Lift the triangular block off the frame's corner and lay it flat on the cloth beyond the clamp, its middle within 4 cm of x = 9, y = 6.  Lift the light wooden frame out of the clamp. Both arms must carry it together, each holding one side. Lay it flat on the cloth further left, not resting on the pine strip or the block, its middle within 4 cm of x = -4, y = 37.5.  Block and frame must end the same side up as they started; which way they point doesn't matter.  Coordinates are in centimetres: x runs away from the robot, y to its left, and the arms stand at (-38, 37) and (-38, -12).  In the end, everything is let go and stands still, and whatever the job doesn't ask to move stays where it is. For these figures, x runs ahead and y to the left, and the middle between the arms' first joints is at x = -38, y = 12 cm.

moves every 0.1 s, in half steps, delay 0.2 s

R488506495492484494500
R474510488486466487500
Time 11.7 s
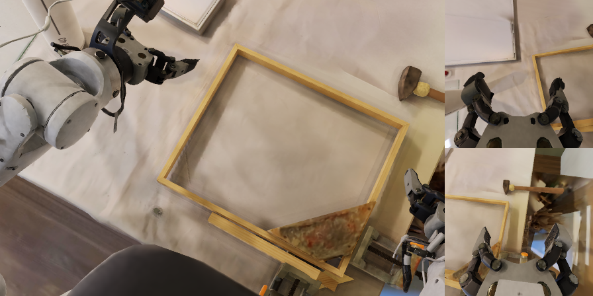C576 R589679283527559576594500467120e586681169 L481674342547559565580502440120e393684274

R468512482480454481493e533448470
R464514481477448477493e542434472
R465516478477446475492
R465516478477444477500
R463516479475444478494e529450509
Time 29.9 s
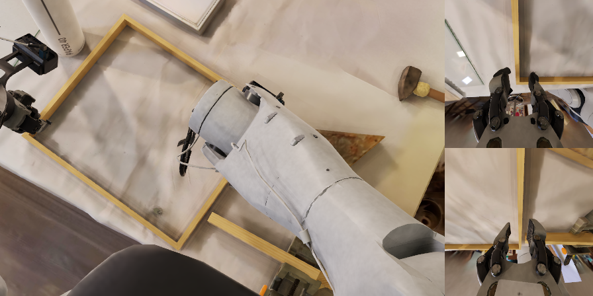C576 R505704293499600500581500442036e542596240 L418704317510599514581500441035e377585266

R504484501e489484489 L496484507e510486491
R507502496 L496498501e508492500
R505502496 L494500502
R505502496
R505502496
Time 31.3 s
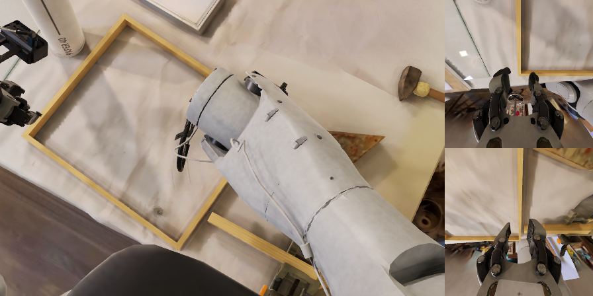C576 R506696293499600500582501442036e541591237 L418696317509598515581501441035e380579260

hold
hold
hold
hold
hold
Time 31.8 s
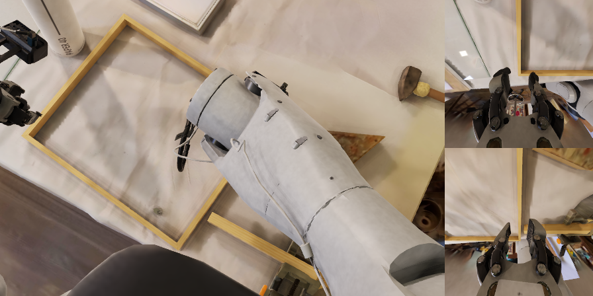C576 R506696293500600500582500442036e541591237 L417696317509598515581501441035e380579260

hold
hold
hold
hold
hold
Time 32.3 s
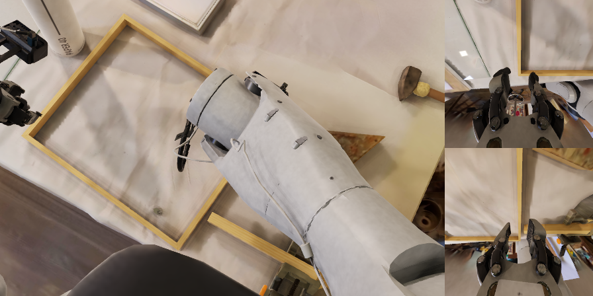C576 R506696293500600500582500442036e541591237 L417696317509598515581501441035e380579260

done
